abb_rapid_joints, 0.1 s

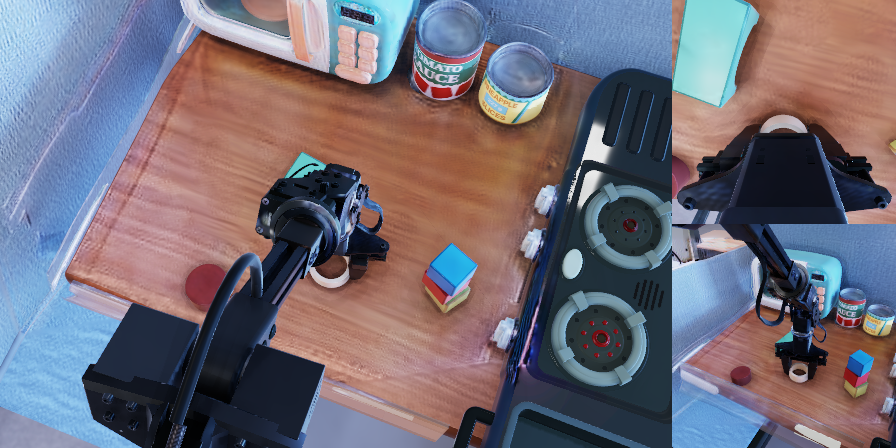R joints 4 22 23 -1 44 -10, 320 23 16, 0 0 -100, 25 -97 0, 41. Camera 87 -78 781, 33 13 -94, 38 -92 0
MoveAbsJ [4.1,21.8,22.9,-0.7,43.6,-10.1], vmax, fine, tool0;
g_MoveTo 40.8;

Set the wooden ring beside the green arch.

MoveAbsJ [4.0,21.8,22.9,-0.7,43.6,-9.7], vmax, fine, tool0;
g_MoveTo 55.4;
